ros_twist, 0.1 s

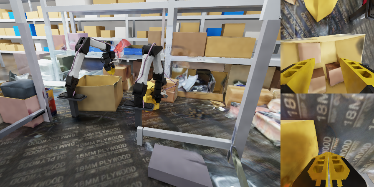R 248 -349 91, -2 5 -100, -70 -72 -2, 0. L 334 86 296, -24 -40 -88, -95 -9 30, 60. Camera -907 -541 665, 89 25 -38, 28 -96 0

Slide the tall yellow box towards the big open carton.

right_twist: {linear: {x: 0.071, y: 0.102, z: 0.011}, angular: {x: -0.04, y: -0.07, z: -0.19}}
right_gripper: {position: 0.000}
left_twist: {linear: {x: 0.010, y: -0.018, z: -0.010}, angular: {x: -0.03, y: -0.03, z: -0.03}}
left_gripper: {position: 0.060}
